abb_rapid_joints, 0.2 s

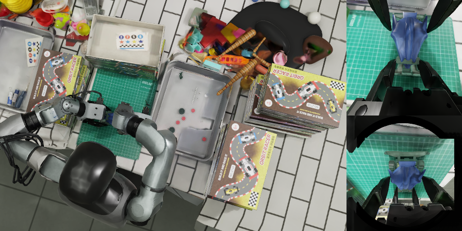R joints -128 -20 98 0 -96 -53 -24, 214 53 37, -3 11 -99, -98 -20 1, 70. L joints -15 85 -14 -36 -46 32 -42, 200 117 16, 15 -65 -75, -97 -23 1, 47. Camera 143 -160 1256, 13 5 -99, 41 -91 0
T_ROB_R: MoveAbsJ [-128.2,-20.2,98.5,0.2,-96.4,-53.3,-24.0], vmax, fine, tool0;
T_ROB_R: g_MoveTo 70.0;
T_ROB_L: MoveAbsJ [-15.2,85.4,-14.4,-35.5,-45.7,31.8,-41.8], vmax, fine, tool0;
T_ROB_L: g_MoveTo 46.8;

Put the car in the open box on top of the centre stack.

T_ROB_R: MoveAbsJ [-126.1,-19.5,99.2,0.5,-96.4,-52.6,-22.0], vmax, fine, tool0;
T_ROB_R: g_MoveTo 54.3;
T_ROB_L: g_MoveTo 36.1;
